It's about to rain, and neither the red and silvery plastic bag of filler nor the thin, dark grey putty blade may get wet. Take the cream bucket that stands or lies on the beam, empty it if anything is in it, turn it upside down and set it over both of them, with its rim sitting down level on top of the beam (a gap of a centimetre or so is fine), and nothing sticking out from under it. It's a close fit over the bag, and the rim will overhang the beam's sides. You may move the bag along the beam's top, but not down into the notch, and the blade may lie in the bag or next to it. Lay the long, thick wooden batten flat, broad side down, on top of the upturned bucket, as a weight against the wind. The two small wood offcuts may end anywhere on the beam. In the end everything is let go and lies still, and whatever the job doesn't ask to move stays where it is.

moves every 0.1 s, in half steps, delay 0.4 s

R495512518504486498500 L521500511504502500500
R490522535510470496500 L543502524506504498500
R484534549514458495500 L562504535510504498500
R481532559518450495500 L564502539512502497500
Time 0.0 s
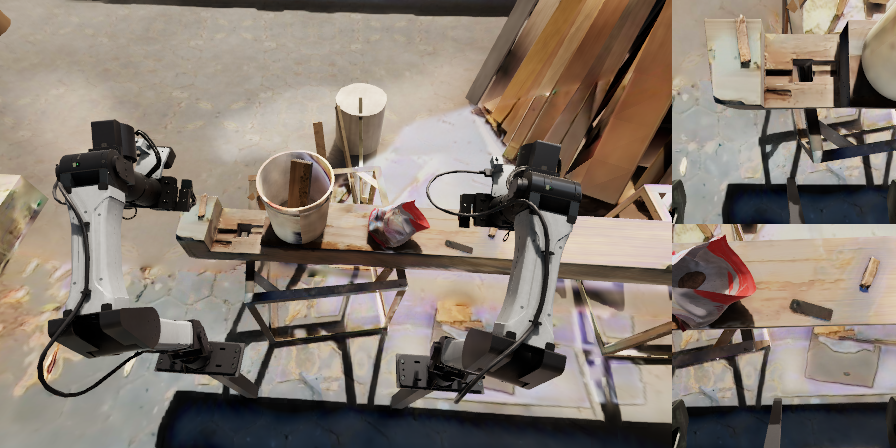C558 R582656356503589546600501491098 L410657366502588547600500495098

R477526565522446495500 L560500543514498497500
R475524567522444495500 L556498545514496497500
R473528567522444495500 L556500547514496497495
R473528567522444495500 L558504549512496497495
R473528565524442495500 L558504549512496497495
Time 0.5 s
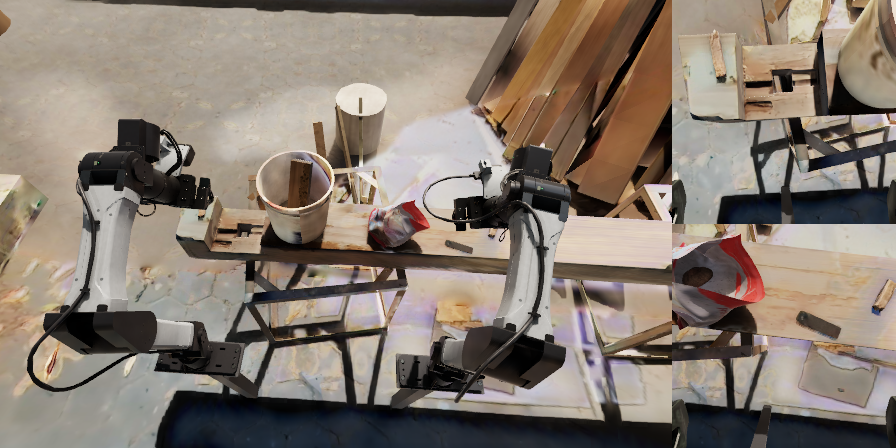C558 R581662362497588548600499508098 L420658370506587549599499489098

R473528565524442495500 L558502549514498497500
R471530561524442497500 L558502549514498497500
R469530559522442497500 L560500549514498497500
R469532556522442497500 L562500551514498497500
R466532554522442497500 L562500551516498495500
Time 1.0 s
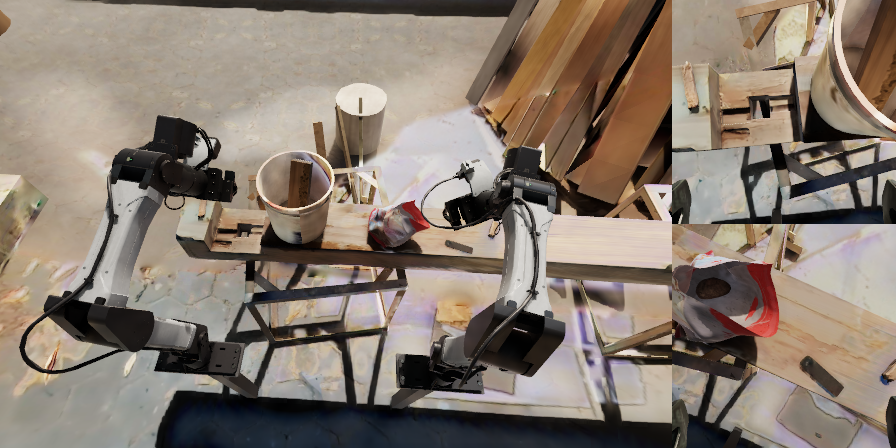C558 R578669373484583553592493538098 L433658377509583555599499486093

R466536548522442497493 L562494551518498495495
R464538546522442497492 L562490551518498495495
R462540542522442497491 L564492551518498497500
R460540540520442499495 L565492553518498497500
R456542536520440499492 L567484555520500495500
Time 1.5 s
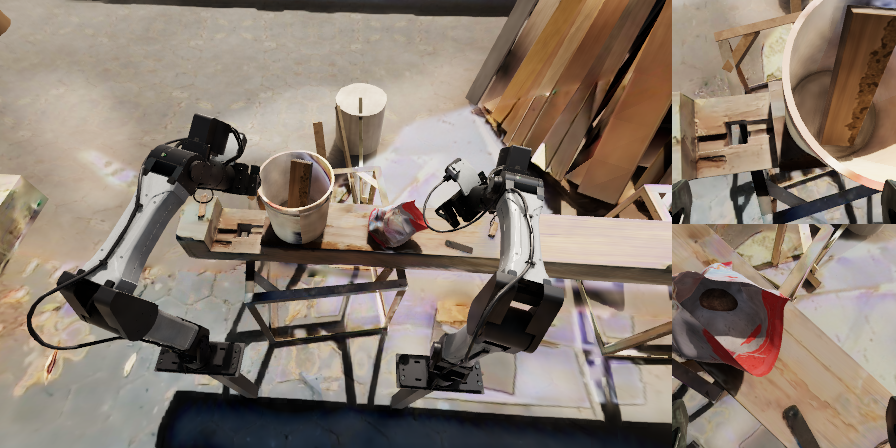C558 R574676384470579554576485564097 L446660384512580559598498482091

R454540536520440499494 L567476555522500493500
R454534536524440499491 L567476555522500493500
R456526538524442499494 L566478553520500493500
R463512526520456501500 L548478542516498495500
R463512522518458503493 L538490540514498495495
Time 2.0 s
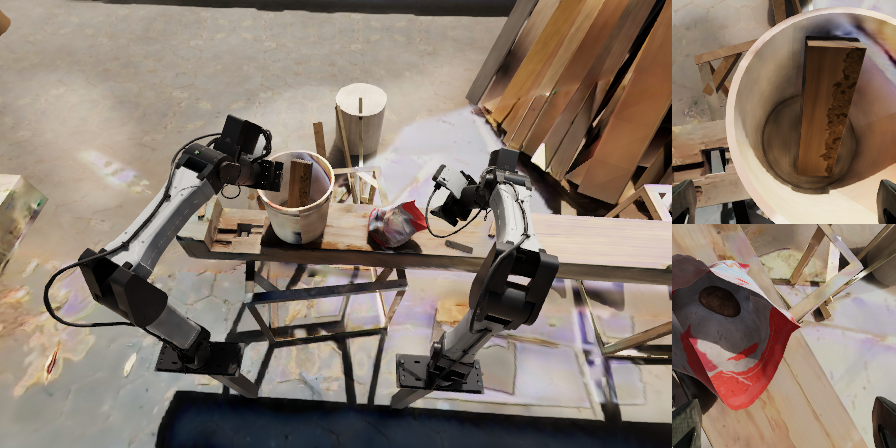C558 R571687391457576549552477582083 L459663391514576563598499479088

R463514516516460503493 L530498537514496495495
R463516518514462503500 L530504537512498495500
R468512507508470506500 L525504527510498498500
R470508503506474506492 L521510523506498500500
R472504503506476506492 L519514521
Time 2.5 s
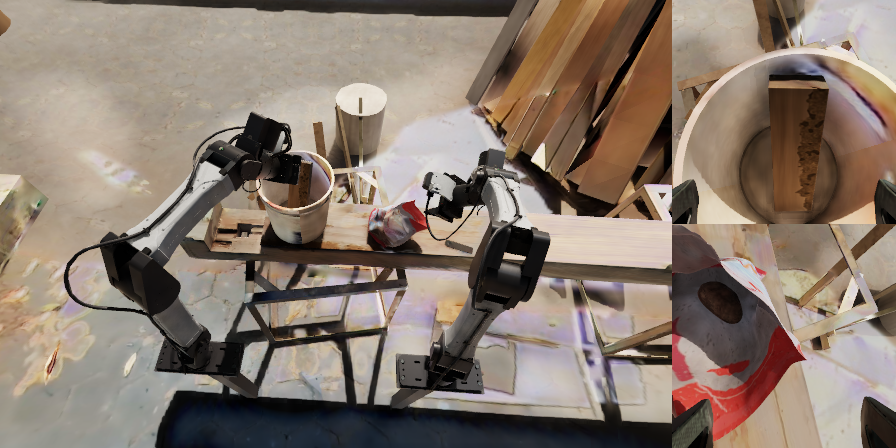C558 R566695397447573543527467590072 L469663398517572567597498477085

R472506501504478508500 L517516521
R470512499500480508500 L517516519504498500500
R470512497500480508500 L517514517
R470508499500480508500 L517514517
R472508499500480508500 L517518517
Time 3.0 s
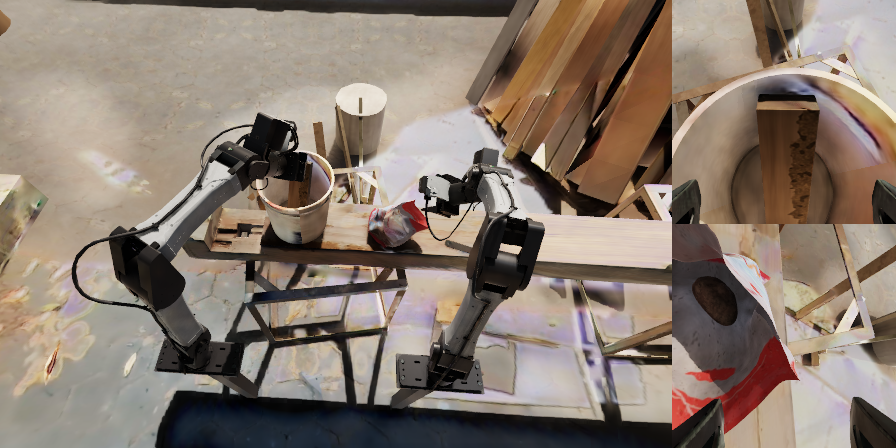C558 R564698400443572540512460591063 L472664402518569570597498477084

R474504497498484508500 L513516515
R476502491496488508500 L509514512
R477498489494492510500 L506508508
R477496489494494510500 L506506506
R480496491494494510500 L506506506
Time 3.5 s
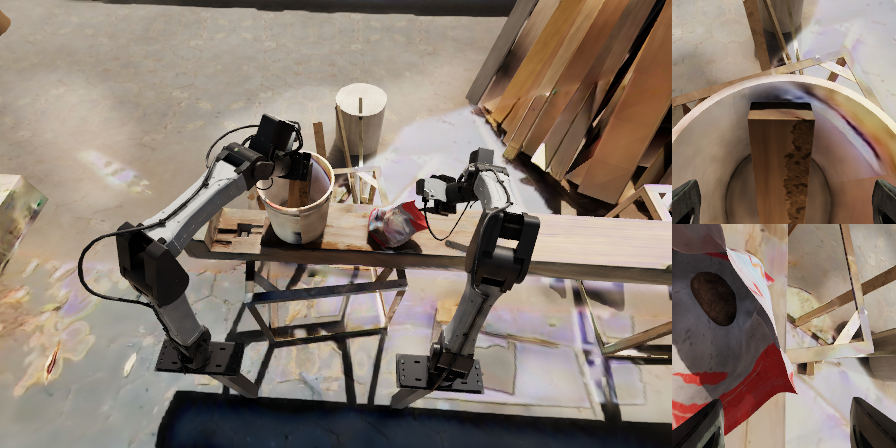C558 R563701402441572537504457590063 L474666404518569571597498477084

R480496491494494510500 L506508506
R482498491496496508500 L504508506
R488500493496498506500 L502506504
R494500494 L500504502
R498502496
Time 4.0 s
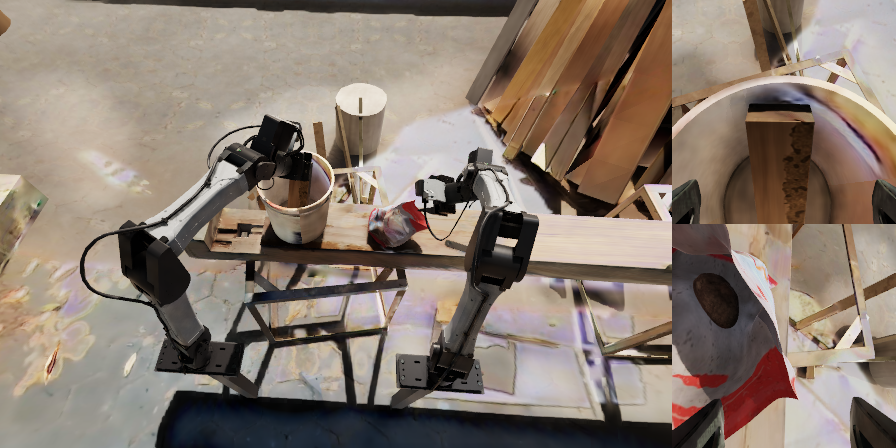C558 R562701402439571535502457590063 L475667405518568571597498478084

R500502498
hold
hold
hold
hold
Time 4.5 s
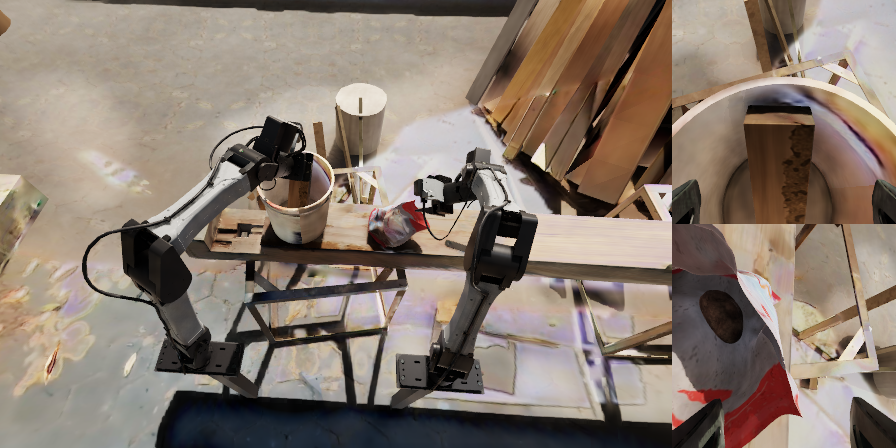C558 R560700401436570533501458591063 L475668405517568571598498478084

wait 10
R492506500500492500500 L502528510
R484510503500482500500 L505554522498502500500
R484510505500482500500 L505552522
R476508509502482500500 L507556532
R472504507504486500500 L512556536502504496500
R476500507504488500500 L510546534502504496500
R476504511504492502500 L506546534
R479508515506496502500 L503540530
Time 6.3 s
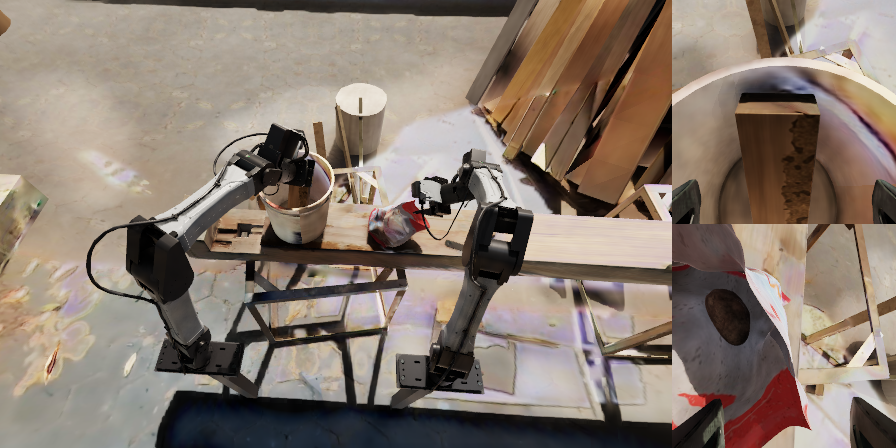C558 R558704402435570528497460592063 L476676406516570570598499478084

R479508515506498502500 L503536528
R481508515 L503532524502502496500
R482510511 L501526522
R484512511 L499522518
R486514509 L499520516
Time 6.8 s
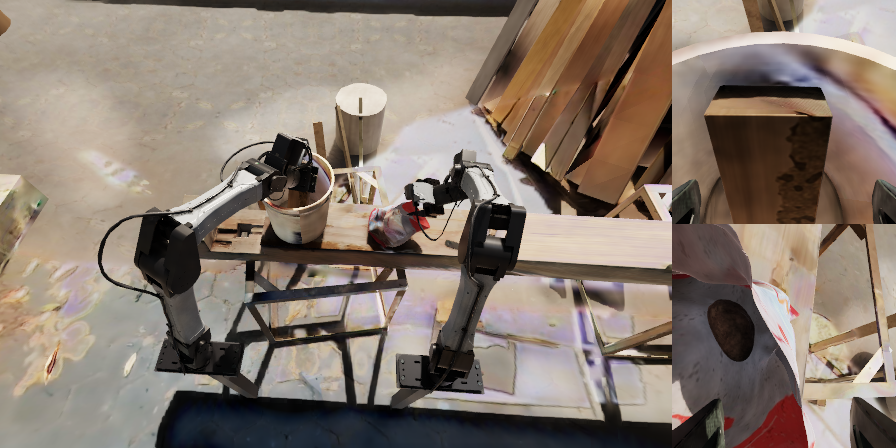C558 R554707402434571525491460591063 L477686410517570569597498478084

R486514509 L499520514
R486512509 L499522514
R486512507 L499524514
R488510507 L499520512
R492506504 L497514512
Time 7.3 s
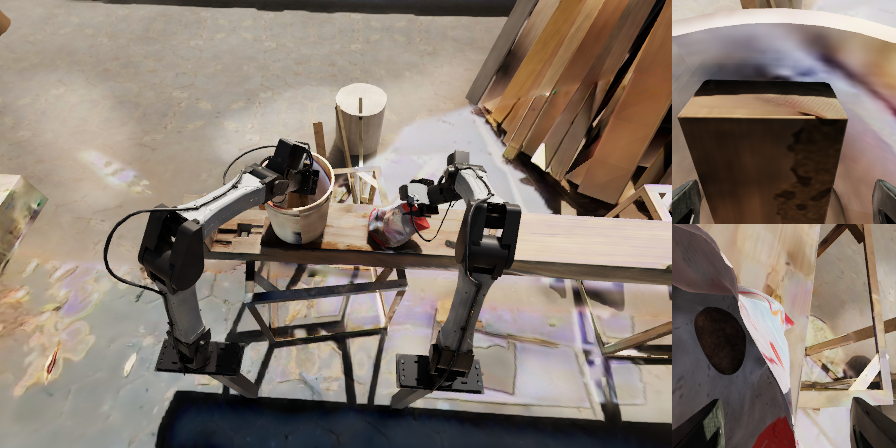C558 R551709404433570525491458590063 L478691412518570569597497477084

R496504504 L496508510
L496506510
L494506508
L494508508
L494506506
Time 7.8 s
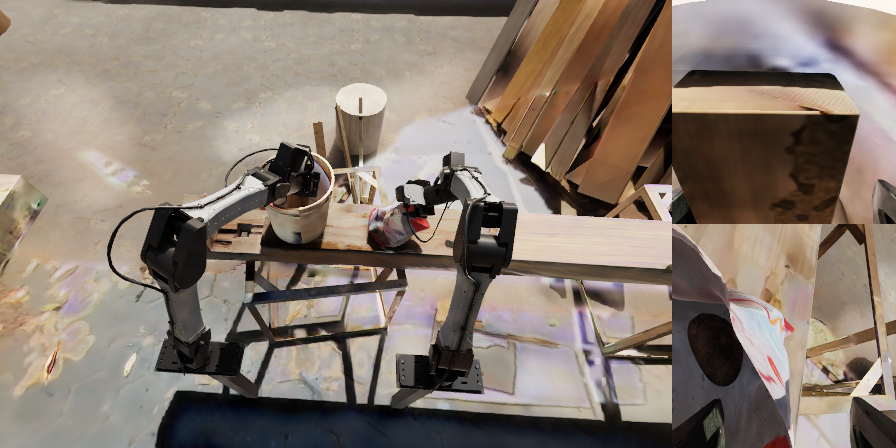C558 R549711404433570526491458590063 L478693412518570569597497477084

L498506504
hold
hold
hold
hold
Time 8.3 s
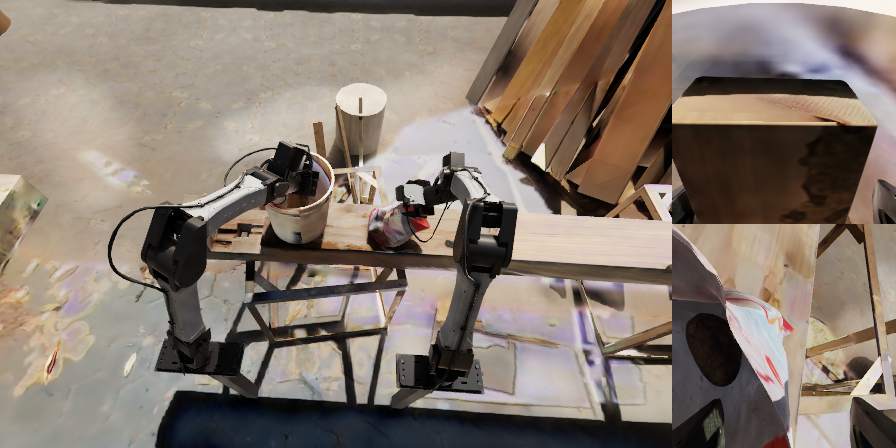C558 R549711405433570526492459591063 L478694414519569569597497477084

R500500500500500500460 L500498500500500500460
R500498500500500500460 L500498500500500500460
R500498500500500500460 L500498500500500500460
R500498500500500500476 L500498500498500500460
R500498500500500500489 L500498500498500500460
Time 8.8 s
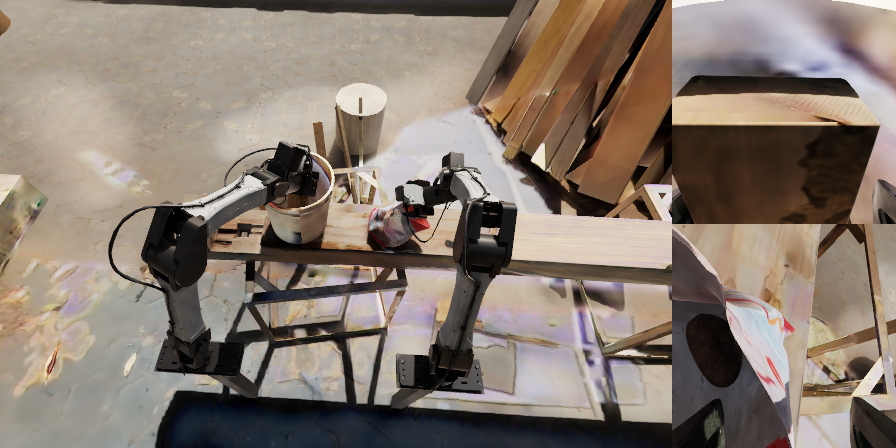C558 R548711405433570526492459591053 L478694414519570569597497477074

R502498500500500500491 L500498500500500500460
R502498500500500500491
R502498500500500500491
R502484500 L500474498
R502472500 L498448498
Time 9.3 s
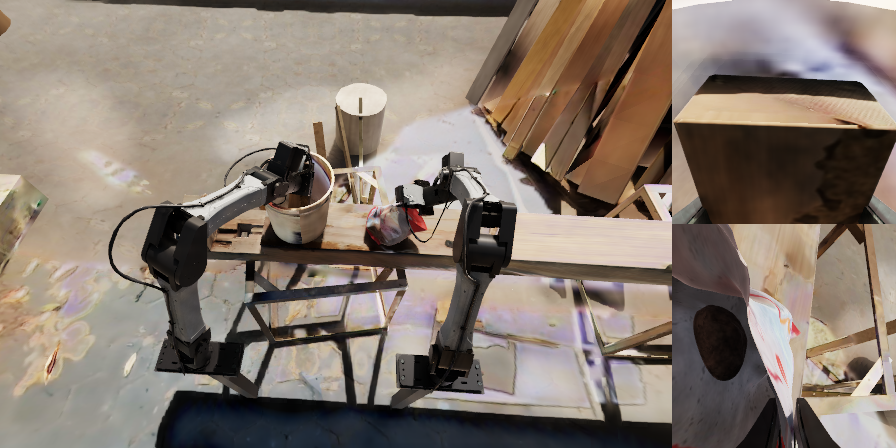C558 R548711405433570526492459591010 L478694414519570569597497477057

R502458500 L498424500
R502444504 L498402504
R502450506 L498418506506500496490
R502460504 L496444502506500498490
R502470500 L494466500
R502472502 L496470500
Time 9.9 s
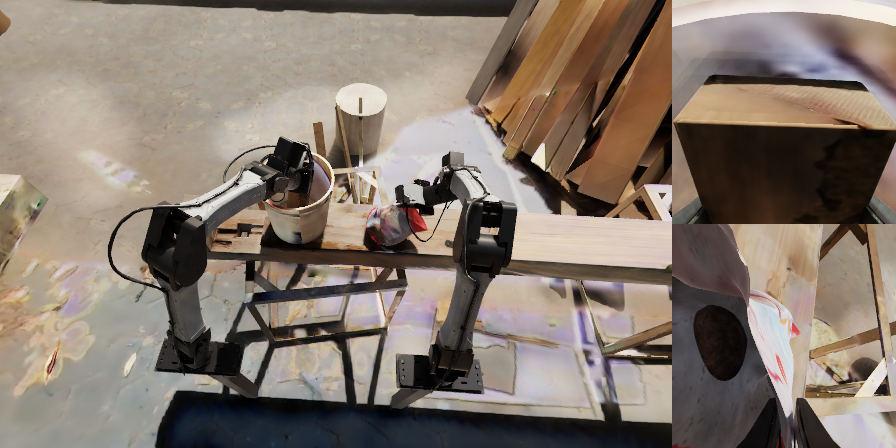C558 R548710404433570524492460591010 L477691413518572567597498476057

R502472504506500498491 L498466504508500496490
R502470504508500498491 L500462508510500496490
R502472506508500498491 L500462508510500496490
R502474506508500500491 L500464508510498496490
R502476504508500500491 L500468506508498496490
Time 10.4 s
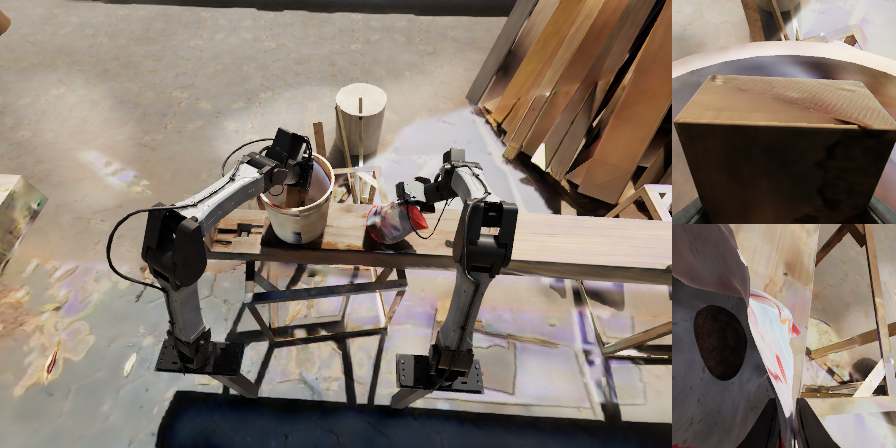C558 R548708404433570523492461592010 L477687412518573566597498476057

R500482502 L500474504508498498490
R502490502 L500478502506498498490
L500482502506498498490
R502506502 L500486502
R500506502 L500492502
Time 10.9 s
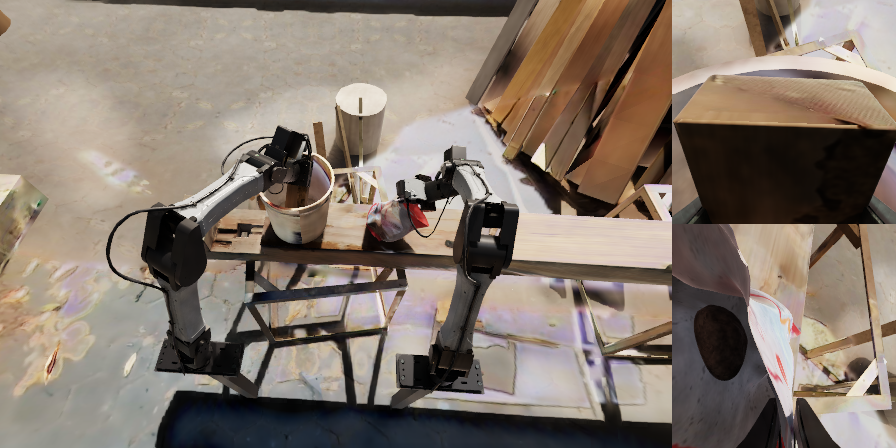C558 R548705405433570525492459591010 L477685413518572567597498476057

R500506500
R500506500
R500506500 L500504500
R500506500 L500504500
R498506500 L500504500
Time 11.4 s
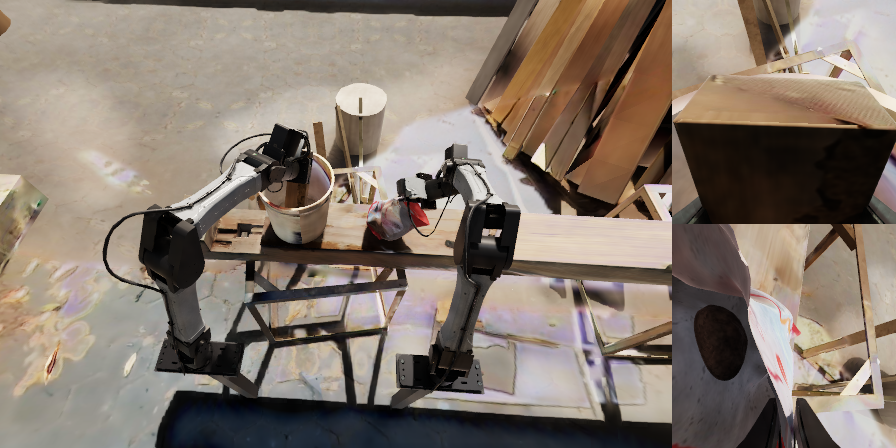C558 R548704405433570526491458590010 L477682413519570569597497476057

R500506498 L502504498
R500506498 L500504500
R500506498 L500504500
R498506498 L500504500
R498506498 L502504500
R498506498 L500504500
R504504498498510500491 L500474496502500500490
R510504496496518500491 L498444492506500500490
R516498495496526498491 L495416488510498500490
R516480503502524498491 L493422488510498502490
R519466511508526496491 L493418482510498502490
R523466515508530496491 L495422478508498504490
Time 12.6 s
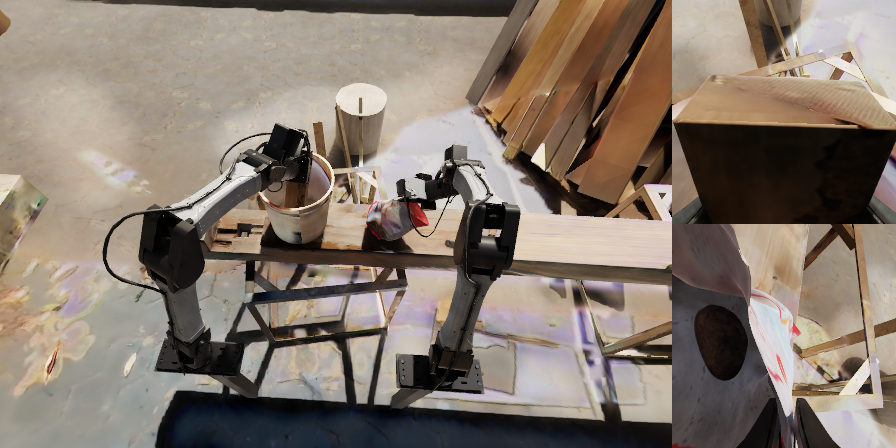C558 R548706404433570526492459591010 L477681414518570569597497477057

R527474511506534494491 L497422476506498504490
R525478511504530496491 L495438478504500506490
R527478513504532496491 L491434476504500504490
R527478515506534496491 L487432475504500506490
R529478511506536494491 L489422472506500506490
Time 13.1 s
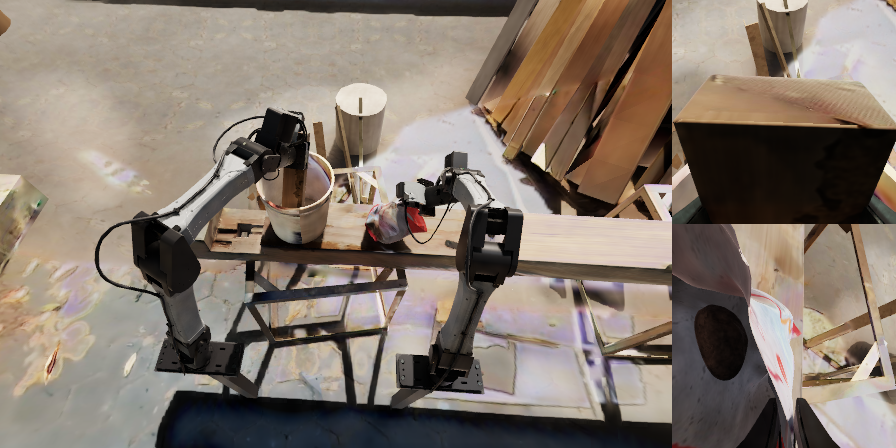C558 R549706402436570532504461592010 L476664414518563576598498479057

R527474513506530494491 L491438476504500506490
R527472517508532494491 L489440474504502506490
R527472517508532496491 L485440473502502506490
R527476511508536496491 L483432471502502506490
R525474513508530496491 L487446477502502506490
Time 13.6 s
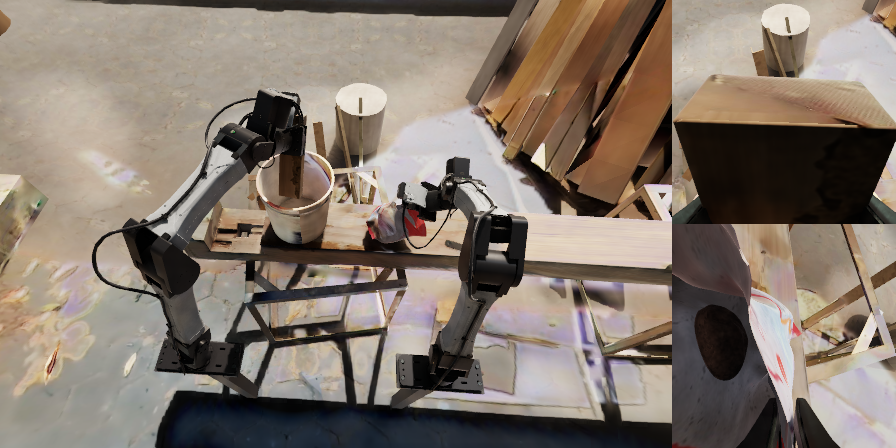C558 R552707401443572540518463591010 L475648412518557580598498480057

R525472515510532494491 L477462481498502508490
R527470517510534494491 L467482483493502512490
R527472513510538494491 L455478484491502512490
R523472515510530496491 L468494493490502510490
R521470517512530495491 L454524502484500511490
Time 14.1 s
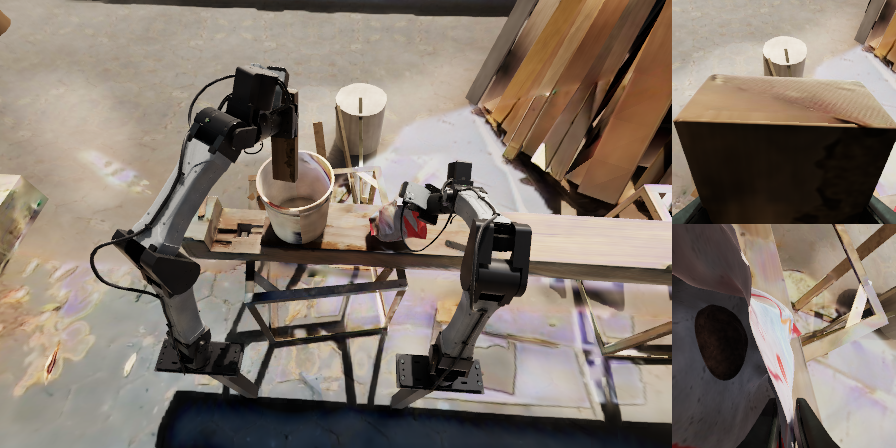C558 R555707400451573547531464588010 L472629408519549585598496480057

R519470517512532495491 L444554509477500513490
R519470513512536493491 L428560511475498513490
R515468515512528495491 L446548508478500509490
R519466517514530495491 L448544502480502507490
R521466517514532495491 L446542498480504505490
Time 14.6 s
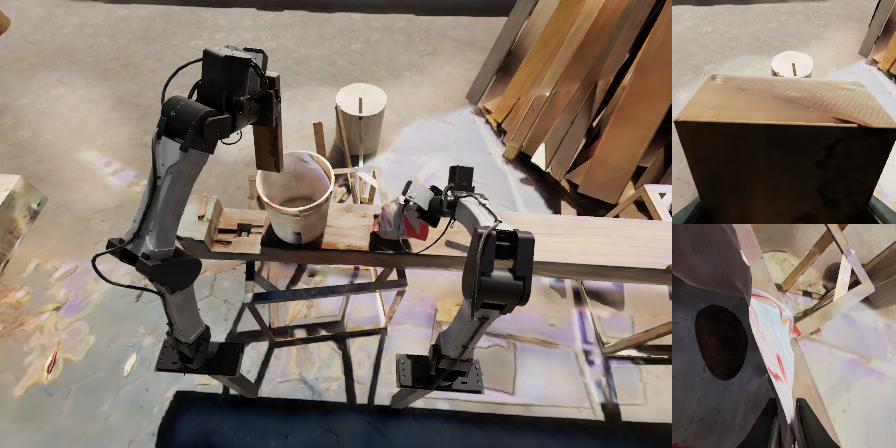C558 R558707399461574554545464582010 L463618404517547587598497482057

R523468513514536493491 L432540499480504505490
R517466517514530493491 L444534497484502505490
R519464519514532495491 L446540496482502505490
R521464519514534495491 L448548496480504503490
R523466513514536495491 L438554499478504503490
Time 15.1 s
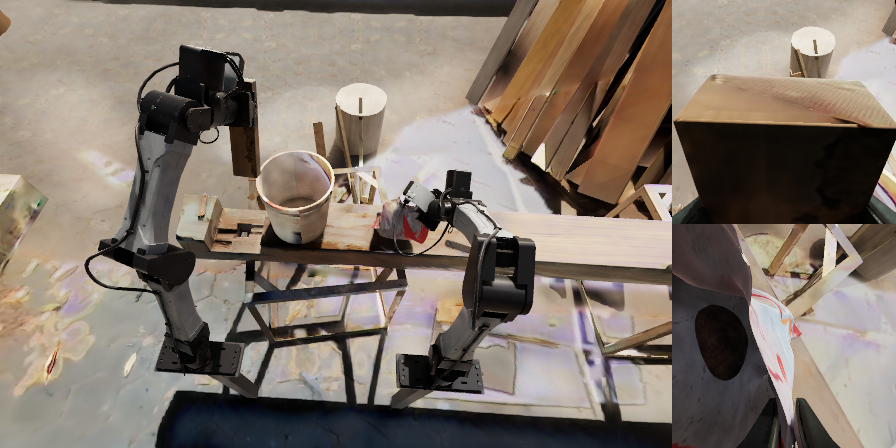C558 R561707398471576558556464575010 L449624406510555583599499488057

R519464515516530495491 L448550498480504503490
R519464515516532493491 L456558498478504503490
R521462517518534493491 L464568498474506501490
R521462515518538493491 L458582500470506501490
R521462517518532495491 L466572500474504501490
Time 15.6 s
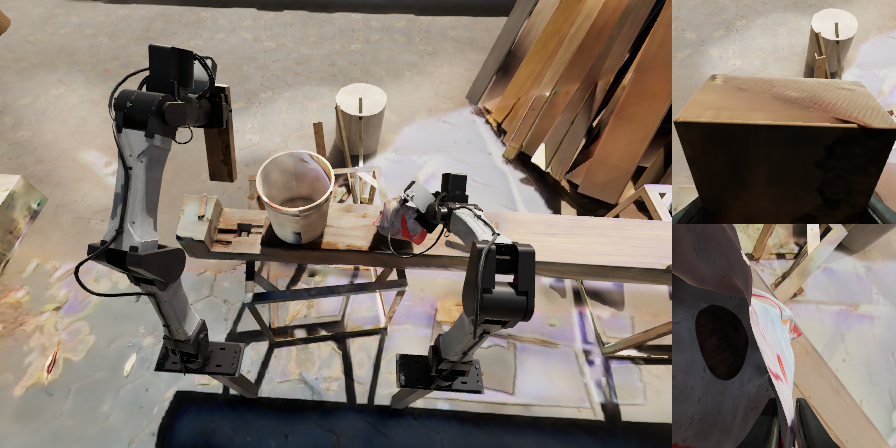C558 R562707396481577561566464566010 L433628407504561579600500494057

R523460517518534495491 L474586503470504501490
R523460517518536495491 L488600505466506502490
R521460515518538495491 L488616507460506500490
R519460517518532495491 L492608506464506500490
R521460515520534495491 L494618508462506500490
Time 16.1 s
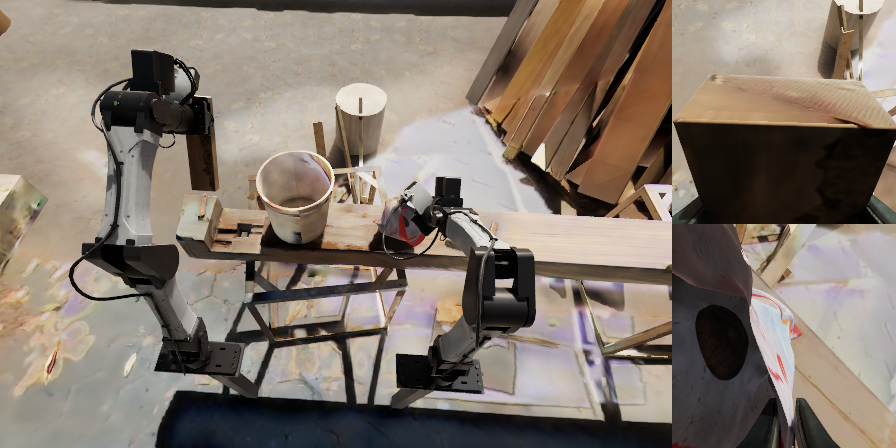C558 R564707395492578562575463556010 L422636408500568573600502498057

R523462513520536495491 L502626508460506500490
R521462511518538493491 L508632510458506498490
R519458515520532495491 L508616510464506498490
R521458515520534495491 L510618506462506498490
R523460511518536495491 L512618503462506498490
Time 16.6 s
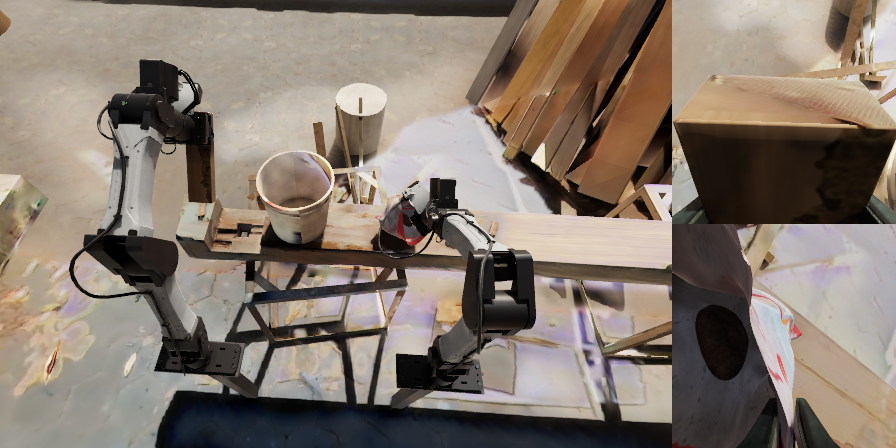C558 R565708394503578562582462544010 L419648408499578563600503498057

R522462507518540493491 L514628503460506498490
R518462509518534493491 L512618499462504498490
R520462509518536493491 L512622497460504498490
R522462507518538495491 L514620495460504498490
R522462507518540495491 L514630493456504498490
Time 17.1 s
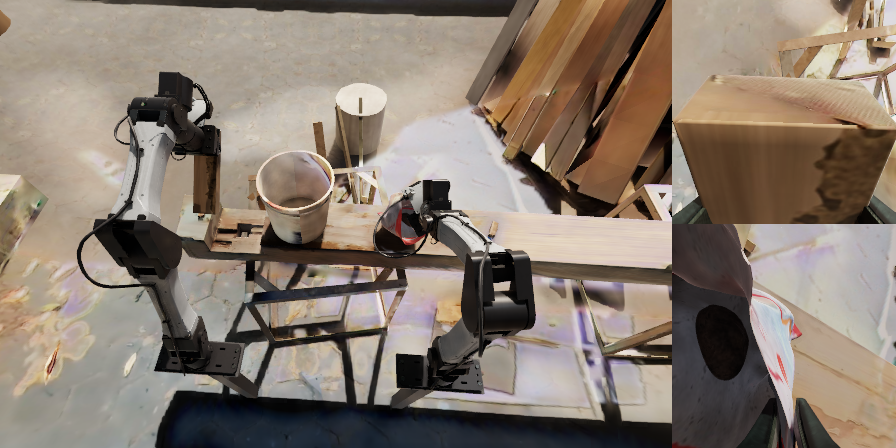C558 R566708393513578562587461531010 L420663410499586551600503497057

R521460511518534495491 L516616489460504498490
R521460511518536493491 L517620485458504498490
R521460513518538493491 L519620479458504498490
R519458515518542493491 L519628479456504498490
R517460519518534493491 L517610475460504498490
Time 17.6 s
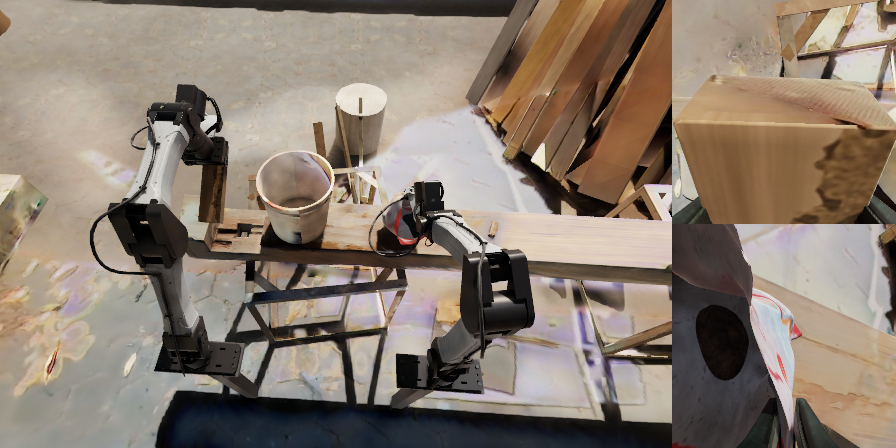C558 R567708390523578558590460518010 L420678414498593537600503497057

R519466517518536491491 L515612473460502498490
R521472511516540491491 L515612473462502498490
R519472511516542491491 L517618473460502498490
R519470511516544491491 L519632473458502498490
R520468509518546489491 L517636469458502498490
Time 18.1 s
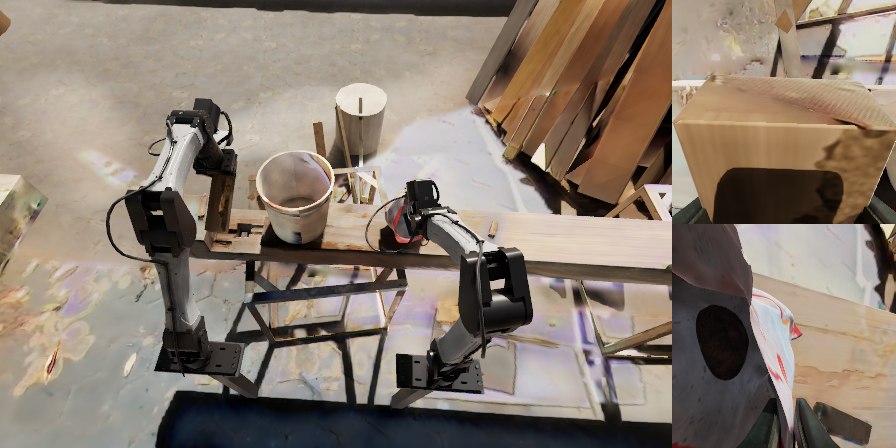C558 R568707389532577555591459503010 L421694415498597525600503495057

R520468509518546489491 L517622469462502498490
R520472507516546489491 L515618469464500498490
R520472505515548487491 L514620465462500498490
R520472505515544487491 L514614463464500498490
R520476503515544487491 L516614463464500498490
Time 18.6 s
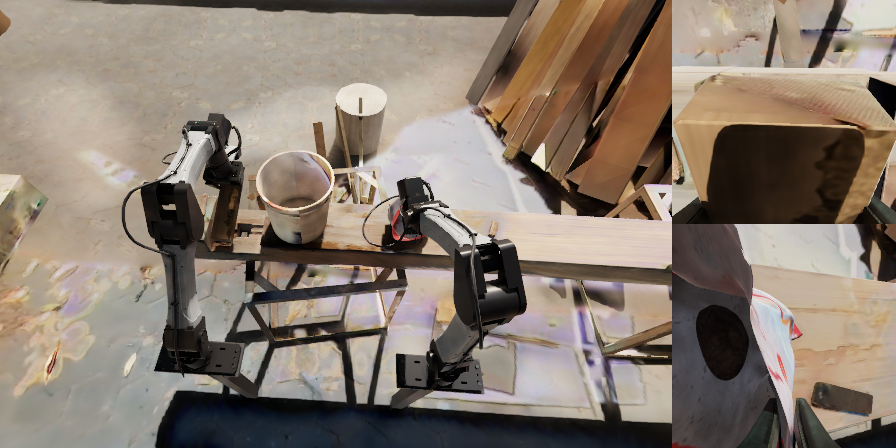C558 R569707387543577547590459486010 L422710417498599513600503495057

R520478501515540485491 L516604461464500498490
R518478503515538485491 L514598461466502498490
R516476505515528485491 L514578457468502497490
R516482509515522485491 L512570451470500497490
R519486511515518483491 L512562451472500497490
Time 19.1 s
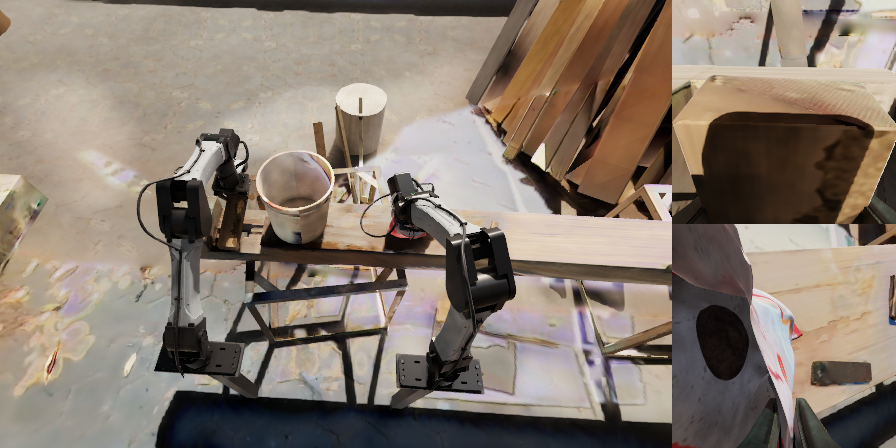C558 R569708386552577537585458467010 L422727418497600504600503495057

R517490515513516483491 L512562451472500497490
R515488515513514483491 L512562449472502497490
R515492515511510485491 L512562445470502497490
R513494511511508485491 L512560445470502497490
R513498511509506486491 L512560445470502497490
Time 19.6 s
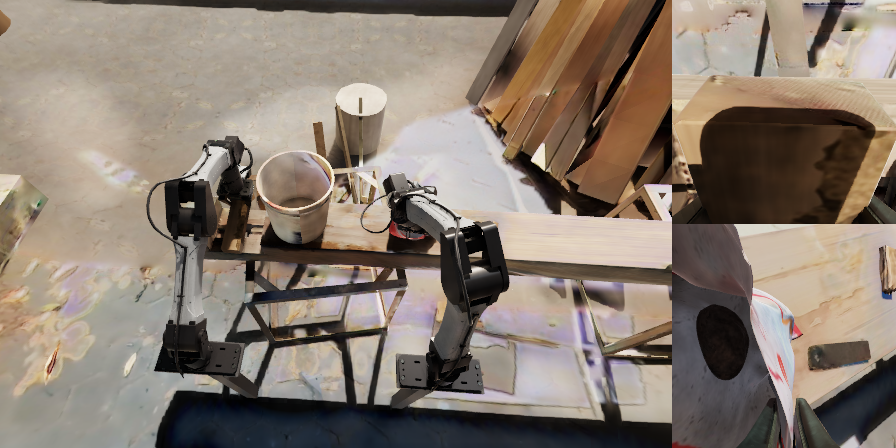C558 R570709385556577530580458457010 L423735420497600501600503495057

R513502511509506486491 L512560445470502497490
R513506511509506486491 L512560445472502497490
R512506509507506486491 L512552445472502497490
R512504507507504488491 L512550445472502497490
R512502505505504488491 L512548445472502497490
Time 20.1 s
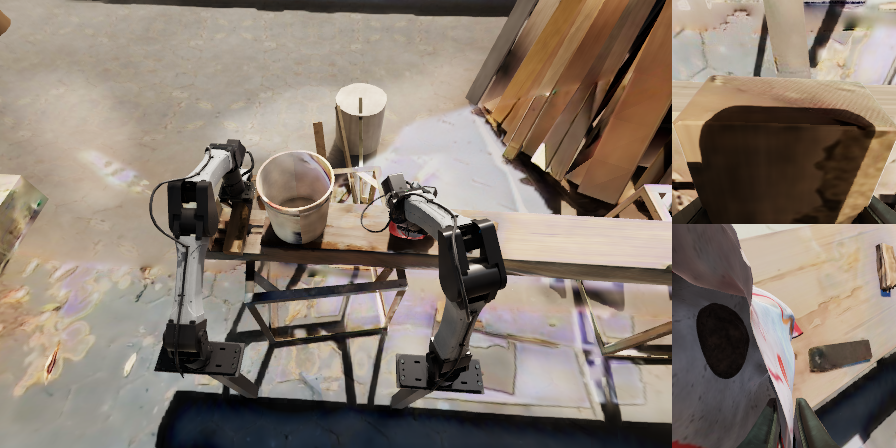C558 R570710385558576530578459454010 L423740420497600500600503495057

R510500506505504488491 L512548447472502497490
R510500506505504488491 L512548447472502497490
R510500506505504488491 L512548447472502497490
R510498504504504490491 L510544448474502499490
R510496502504504492491 L506530456478500499490
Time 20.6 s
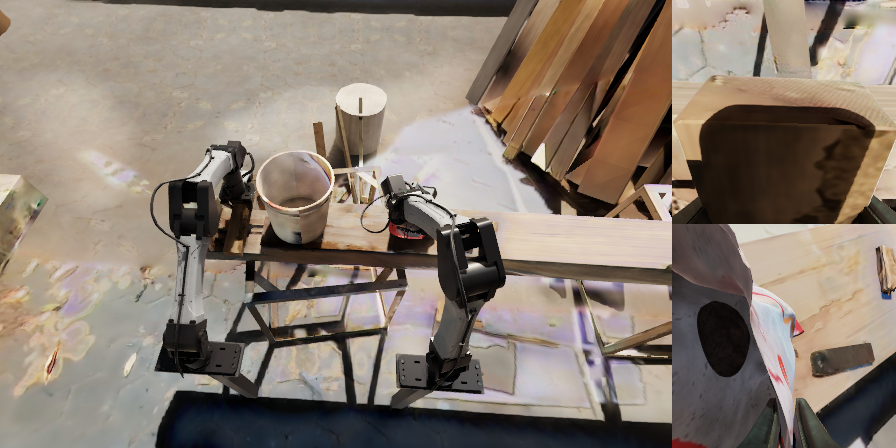C558 R570711386559575531578458453010 L423741420497600500600503495057

R510496502504504494491 L505512468486500499490
R508498502502502494491 L501504476490498498490
R506498500 L501504476490498498490
R504498500 L501504476490500498490
L501504478490500498490
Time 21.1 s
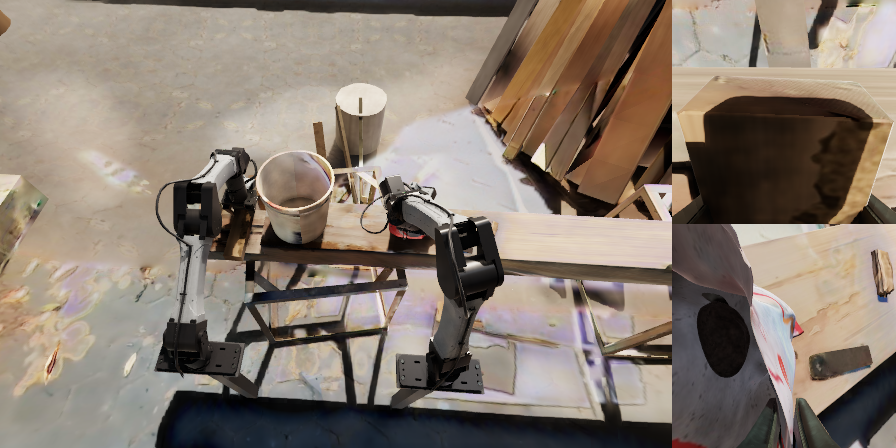C558 R570711386561573531576457452010 L424746417497600492600503493056

L501504476490500498490
L501504478492500498490
R500498500500500500540 L501504478492500498523
R500498500500500500540 L501504480492500500523
R500498500500500500531 L499504482492500500521
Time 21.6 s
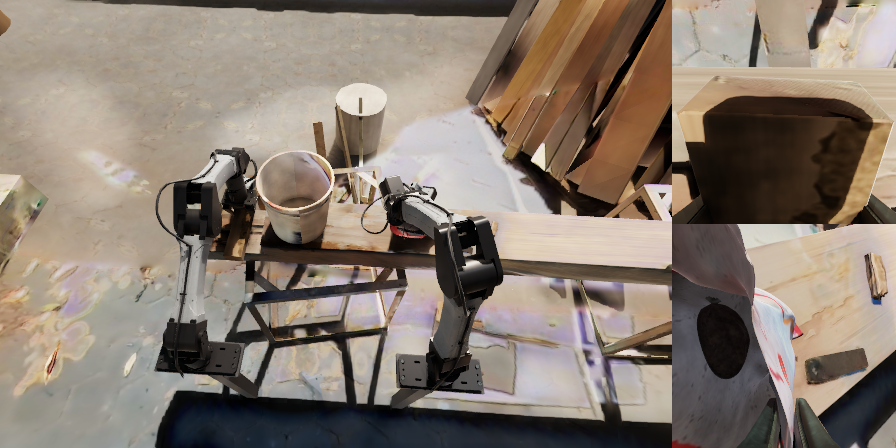C558 R571711387563571531575456451010 L424746417497600492600503494056

L498496510
L497496522510500502500
L497496524510500502500
L497496524510500502500
L497496522510500502500
